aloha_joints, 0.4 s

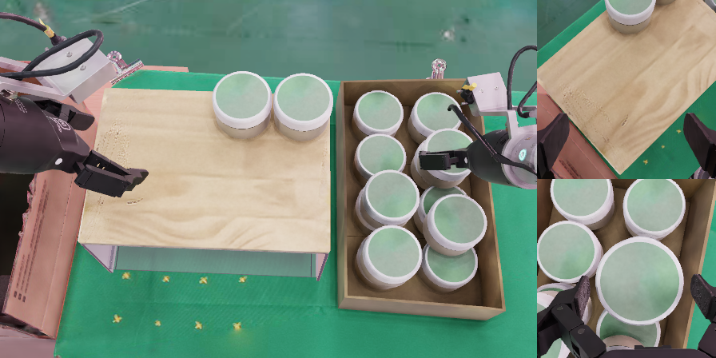R joints 94 -64 -63 43 -115 -61 89, 648 -251 126, 46 10 -88, 22 -98 0, 96. L joints -124 46 77 -66 82 84 -69, 533 221 336, 34 -32 -88, -69 -73 0, 96. Camera 235 28 969, 39 1 -92, 4 -100 0
[-2.157, 0.802, 1.339, -1.153, 1.440, 1.461, -1.196, 1.00, 1.649, -1.109, -1.095, 0.747, -2.001, -1.065, 1.548, 1.00]

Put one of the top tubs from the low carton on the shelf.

[-2.157, 0.802, 1.339, -1.153, 1.440, 1.461, -1.196, 1.00, 1.635, -1.138, -1.091, 0.675, -1.993, -1.026, 1.503, 1.00]
